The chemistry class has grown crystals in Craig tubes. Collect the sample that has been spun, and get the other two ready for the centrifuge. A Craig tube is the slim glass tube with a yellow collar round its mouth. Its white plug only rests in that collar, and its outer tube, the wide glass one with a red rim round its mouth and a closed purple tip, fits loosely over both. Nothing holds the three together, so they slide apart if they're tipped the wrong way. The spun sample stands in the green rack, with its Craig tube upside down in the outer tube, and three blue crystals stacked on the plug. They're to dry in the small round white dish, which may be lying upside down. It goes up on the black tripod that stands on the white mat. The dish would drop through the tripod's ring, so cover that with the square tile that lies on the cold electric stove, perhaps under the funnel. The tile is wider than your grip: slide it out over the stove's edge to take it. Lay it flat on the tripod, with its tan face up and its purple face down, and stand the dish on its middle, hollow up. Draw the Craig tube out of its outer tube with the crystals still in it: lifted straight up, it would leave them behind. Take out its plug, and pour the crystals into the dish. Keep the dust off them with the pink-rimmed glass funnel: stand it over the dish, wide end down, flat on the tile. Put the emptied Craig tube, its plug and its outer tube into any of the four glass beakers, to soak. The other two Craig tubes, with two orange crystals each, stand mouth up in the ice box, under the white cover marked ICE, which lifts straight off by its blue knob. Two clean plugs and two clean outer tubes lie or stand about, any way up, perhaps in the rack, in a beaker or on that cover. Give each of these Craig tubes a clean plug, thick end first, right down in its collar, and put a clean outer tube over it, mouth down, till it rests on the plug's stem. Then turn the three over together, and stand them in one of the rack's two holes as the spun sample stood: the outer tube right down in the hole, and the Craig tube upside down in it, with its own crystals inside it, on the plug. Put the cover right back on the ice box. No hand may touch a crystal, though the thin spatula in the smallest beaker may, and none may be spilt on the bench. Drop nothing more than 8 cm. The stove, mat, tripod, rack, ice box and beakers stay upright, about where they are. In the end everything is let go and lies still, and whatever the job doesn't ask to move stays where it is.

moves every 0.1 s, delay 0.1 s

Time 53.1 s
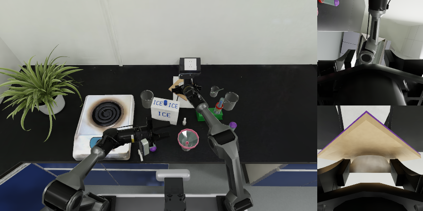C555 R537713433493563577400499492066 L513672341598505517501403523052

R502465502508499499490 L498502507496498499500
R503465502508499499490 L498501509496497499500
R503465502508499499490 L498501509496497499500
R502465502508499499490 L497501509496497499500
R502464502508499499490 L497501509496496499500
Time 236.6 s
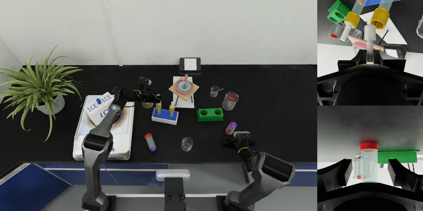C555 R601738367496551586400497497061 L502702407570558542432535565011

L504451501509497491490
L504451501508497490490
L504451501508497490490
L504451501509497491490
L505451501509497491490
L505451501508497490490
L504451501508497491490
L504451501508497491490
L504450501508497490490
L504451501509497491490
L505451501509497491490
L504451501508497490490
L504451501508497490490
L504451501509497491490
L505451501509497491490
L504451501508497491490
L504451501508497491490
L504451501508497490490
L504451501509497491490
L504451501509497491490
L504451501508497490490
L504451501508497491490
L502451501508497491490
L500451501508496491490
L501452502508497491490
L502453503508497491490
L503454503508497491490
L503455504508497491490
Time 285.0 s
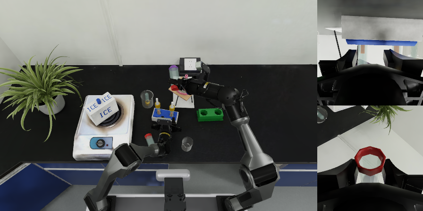C555 R516643380423531555444426463038 L514732392515530594401503515049

L512480499508506502500
L512480499508506502500
L512481499507506502500
L512481499507506503500
L512481499508506503500
L512481499507506502500
L511481499507506502500
L511481500507506502500
L511481500507506502500
L511481499507506502500
L511481499507506502500
L518478508511508502500
L526475516514510503500
L526476522514510503500
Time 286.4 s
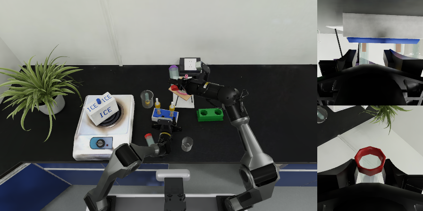C555 R516643380423531555444426463038 L516731393517528595401502517049

L521479523513509503500
L514482521511507503500
L513483518509506503500
L512483511508506502500
L511482505507506502500
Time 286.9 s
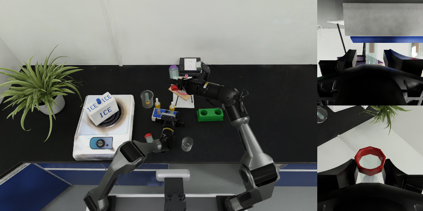C555 R516643380423531555444426463038 L520730401520522596402500521049

L510482502507506502500
L510481501507505502500
L509481501507505502500
L509481501507505502500
L509481501507505502500
L509481501507505502500
L509481501507505502500
L509481501507505502500
L509480501507505502500
L508482500506505502500
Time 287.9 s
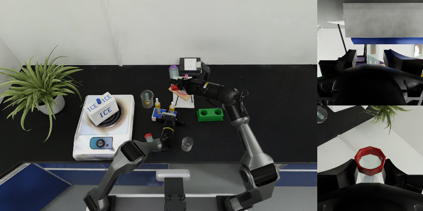C555 R516643380423531555444426463038 L521730402522521595403499522049

L505485500505503501500
L504486500504502501500
L504486500504502501500
L504486500504502500500
L503486501504502500500
L503486500504502500500
L503486500504502501500
L503486500504502501500
L504486500504502500500
L503486500504502500500
L503486500504502500500
L503486500504502501500
L503486500504502501500
L504486500504502500500
L504486500504502500500
L503486500504502500500
L503486500504502500500
L504486500504502500500
L500492502502501500500
L495497503500499500500
L496496502
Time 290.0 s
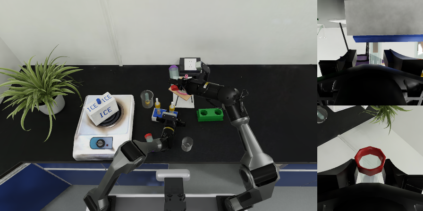C555 R516643380423531555444426463038 L522730402523520595403498523049

L498495501
L501494500
L502494500
L502494500
L502494500
L502494500
L502494500
L502494500
L502495500
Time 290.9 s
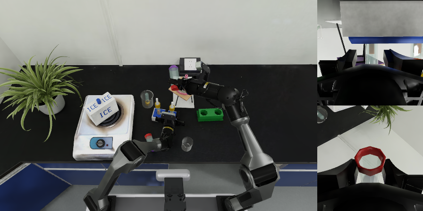C555 R516643380423531555444426463038 L520730402521521596402499522049

L501496500
L501497500
L501498500
L501498500
L501498500
L501498500
L501498500
L501498500
hold
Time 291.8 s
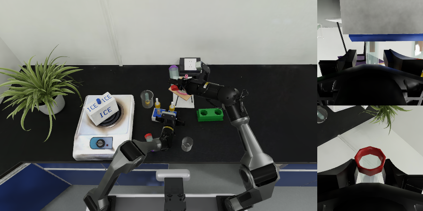C555 R516643380423531555444426463038 L521729402522520596403499522049

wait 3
L499503499499500500500
L498508499498499500500
L497510499497499499500
L497512499497498499500
L497512499497498499500
L497511499497499500500
L497510499
L497510499
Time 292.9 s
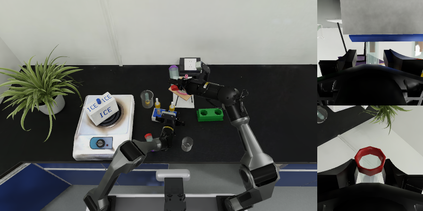C555 R516643380423531555444426463038 L521730402522521595403499523049

L497509499
L497509499
L497509499
L497508499
L497508499
L497509499
L498508499
L498506500
L499504500
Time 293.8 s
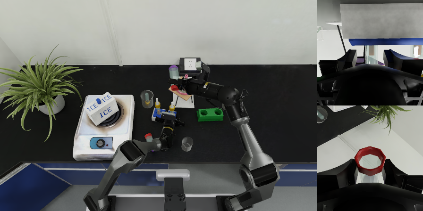C555 R516643380423531555444426463038 L520731402522522595403499522049

L499503500
L499503500
L499503499
L499503499
L499503500
L499503500
L499502500
L500502500
L500502500
L500502500
L500502500
L500502500
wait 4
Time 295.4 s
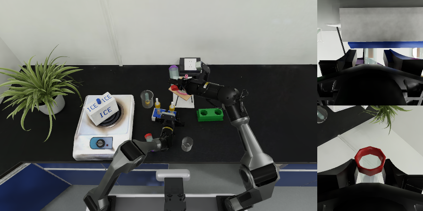C555 R516643380423531555444426463038 L520732402521523595402499522049

hold
L500499500500499500460
L500499500500499500460
L500499500500500500466
L500499501501500500479
L500499501501500500479
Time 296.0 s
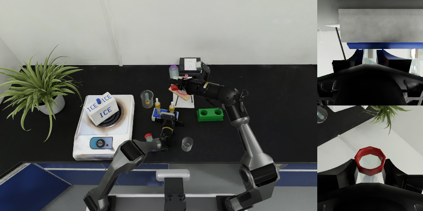C555 R516643380423531555444426463038 L519732402520524595402500521022

L501498500501500500479
L501498500
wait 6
L500489501
L500479501502500500490
L500466500501501500490
L500453499
L503448487493508497490
L506450475485515494490
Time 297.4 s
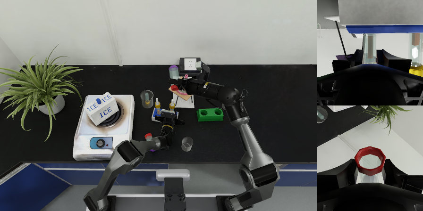C555 R516643380423531555444426463038 L520723401522525594403501522022

L510456460479521491490
L510464451477523490490
L511468444477525488490
L513470440477526486490
L513468437478526485490
